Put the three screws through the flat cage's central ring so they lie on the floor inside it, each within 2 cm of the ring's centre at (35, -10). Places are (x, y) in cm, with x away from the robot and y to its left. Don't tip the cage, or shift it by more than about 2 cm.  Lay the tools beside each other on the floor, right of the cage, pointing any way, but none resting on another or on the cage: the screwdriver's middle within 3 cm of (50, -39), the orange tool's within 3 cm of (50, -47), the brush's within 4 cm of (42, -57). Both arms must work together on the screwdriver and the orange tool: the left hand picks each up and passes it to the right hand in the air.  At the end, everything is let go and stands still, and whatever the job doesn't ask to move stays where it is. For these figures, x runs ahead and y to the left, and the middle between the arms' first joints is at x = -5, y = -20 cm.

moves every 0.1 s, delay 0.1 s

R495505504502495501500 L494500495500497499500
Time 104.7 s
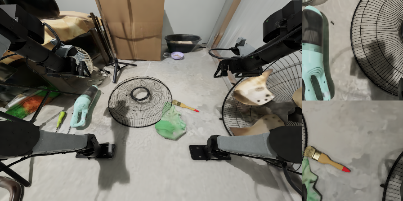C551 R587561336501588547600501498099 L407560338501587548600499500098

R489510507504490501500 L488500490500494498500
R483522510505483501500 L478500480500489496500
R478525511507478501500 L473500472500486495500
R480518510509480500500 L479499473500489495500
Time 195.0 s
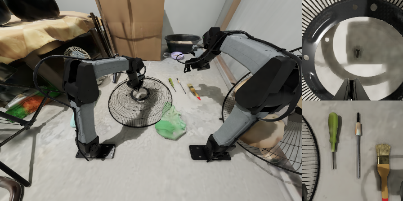C551 R566581382490586550598501519098 L469616367505599516593501462006

L511494507501499498500
L511494507502499498500
L510492506502499497500
L508490505502499497500
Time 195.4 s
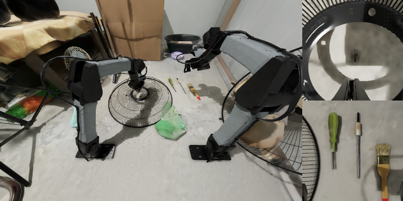C551 R566581382490586550598501519098 L471618367505599514593501463006

L507488506503499497500
L507487506503499497500
L507487506503499497500
L507487506503500497500
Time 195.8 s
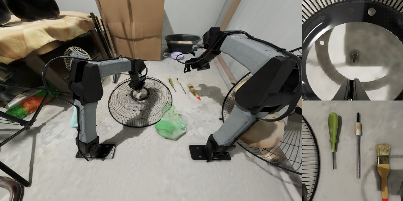C551 R566581382490586550598501519098 L471618367505599514593501464006

L506489505503500498500
L504493502
L501497499
L500498499
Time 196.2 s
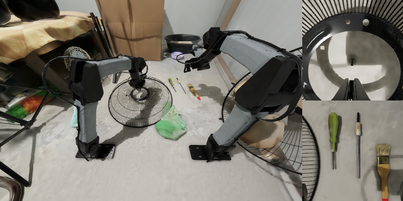C551 R566581382490586550598501519098 L472615369506598517593500464006

L499498500
L499498500
L499498500
L500498500
L500498500
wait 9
L504504501501500499500
L508510501
L510524500
L511537499
L507545498
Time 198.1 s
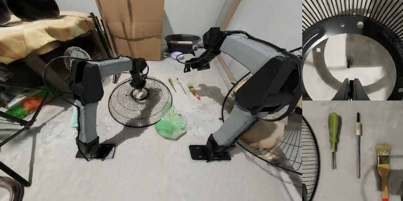C551 R566581382490586550598501519098 L474619368507598517593500463006

L504544500
L502540502
L501536501499500500500
L502528502
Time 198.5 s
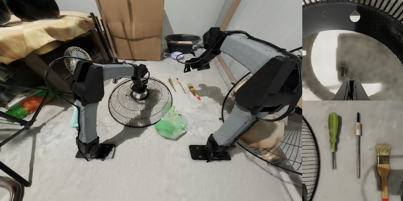C551 R566581382490586550598501519098 L475627367508598518593500463006

L501523501
L500520500
L499519499
L499519498497500502514
